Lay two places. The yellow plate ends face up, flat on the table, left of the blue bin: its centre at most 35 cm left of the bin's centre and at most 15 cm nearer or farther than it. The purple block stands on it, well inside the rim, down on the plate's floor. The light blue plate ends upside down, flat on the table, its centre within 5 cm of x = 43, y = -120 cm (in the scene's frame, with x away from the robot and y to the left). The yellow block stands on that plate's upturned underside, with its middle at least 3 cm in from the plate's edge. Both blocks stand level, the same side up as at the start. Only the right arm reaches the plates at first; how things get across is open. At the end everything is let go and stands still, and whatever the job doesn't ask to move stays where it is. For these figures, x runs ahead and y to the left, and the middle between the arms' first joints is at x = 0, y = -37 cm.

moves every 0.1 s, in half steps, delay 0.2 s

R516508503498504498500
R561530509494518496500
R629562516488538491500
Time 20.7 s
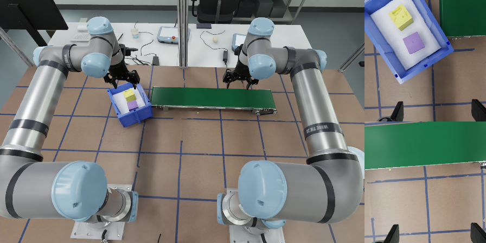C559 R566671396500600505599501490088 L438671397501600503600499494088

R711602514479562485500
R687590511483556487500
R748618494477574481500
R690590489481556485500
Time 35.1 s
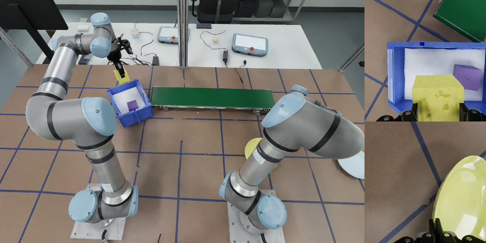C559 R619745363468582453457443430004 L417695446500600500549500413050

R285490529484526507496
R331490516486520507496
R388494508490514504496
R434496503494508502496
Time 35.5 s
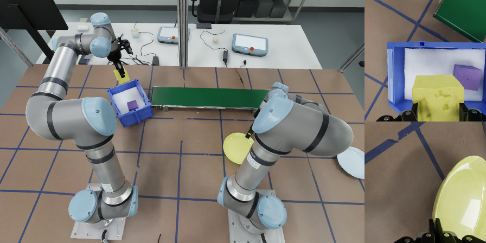C559 R592743369460579453450438439004 L417695446500600500549500413050

R464498500496504502496
R482500499
R490502498
R496502498
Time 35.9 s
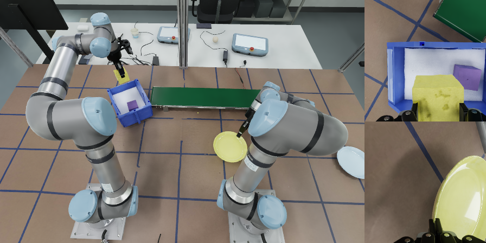C559 R581743369457577452449436443004 L417695446500600500549500413050

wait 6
L526510497500506500490
L597538485500518500490
L700578460500536500490
L688574461500534500490
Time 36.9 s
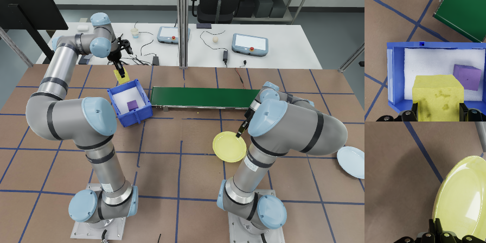C559 R581743369457576452449435443004 L418696446500600500549500413050

L772608420500550500490
L715586431500538500490
L786618380500554500490
L723592399500542500490
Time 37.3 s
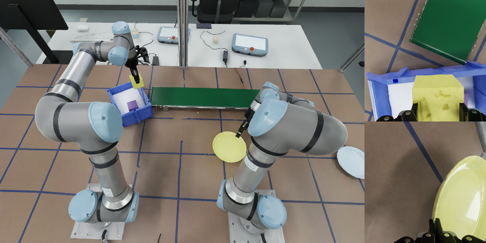C559 R581743369457576452449435443004 L441705441500600500535500406050

L782620338500556500490
L714594365500544500490
L657572394500534500490
L687590347500544500490
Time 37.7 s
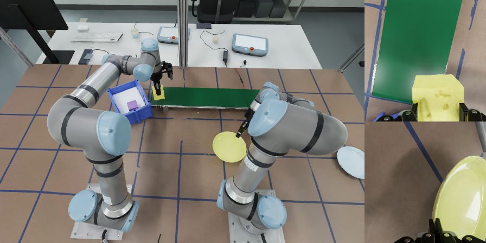C559 R581743369457576452449435443004 L472717428500600500516500401050

L712606299500552500490
L681590323500544500490
L631568363500534500490
L617564358500532500490
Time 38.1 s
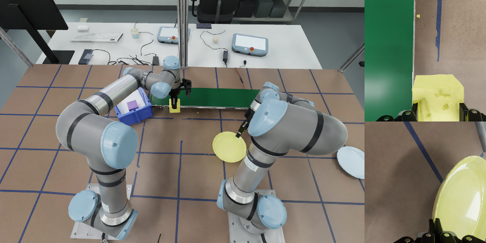C559 R581743369457576452449435443004 L492726414500600500501500400050

L594556377500528502490
L571544402500522502490
L547530434500514502490
L524518463498508500490
